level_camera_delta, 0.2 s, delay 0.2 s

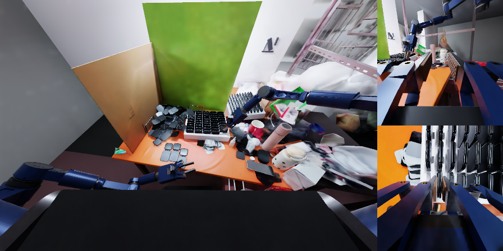R 267 586 521, -43 90 1, 9 3 100, 7. L 17 561 224, 96 -23 18, 18 0 -98, 30. Base. Camera 682, 0 73 68, 100 0 0

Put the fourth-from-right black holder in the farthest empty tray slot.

R500507499500500500493 L500500500500500500501
